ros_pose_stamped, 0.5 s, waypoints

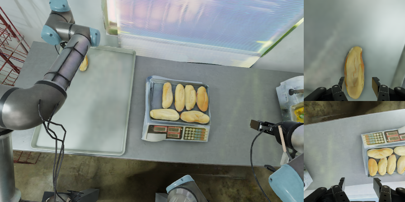R 359 -419 419, 45 -7 -89, 13 99 -1, 61. L 800 377 92, 0 0 -100, -32 95 0, 59. Camera 165 26 972, 40 -9 -91, 6 -99 13
right_pose: {position: {x: 0.3590, y: -0.4194, z: 0.4186}, orientation: {x: 0.061, y: 0.970, z: -0.020, w: 0.235}}
right_gripper: {position: 0.0608}
left_pose: {position: {x: 0.7995, y: 0.3771, z: 0.0921}, orientation: {x: 0.163, y: -0.987, z: -0.001, w: 0.001}}
left_gripper: {position: 0.0588}

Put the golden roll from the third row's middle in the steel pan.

right_pose: {position: {x: 0.3591, y: -0.4195, z: 0.4185}, orientation: {x: 0.061, y: 0.970, z: -0.020, w: 0.235}}
right_gripper: {position: 0.0610}
left_pose: {position: {x: 0.8028, y: 0.3707, z: 0.0250}, orientation: {x: 0.165, y: -0.986, z: -0.001, w: 0.001}}
left_gripper: {position: 0.0777}
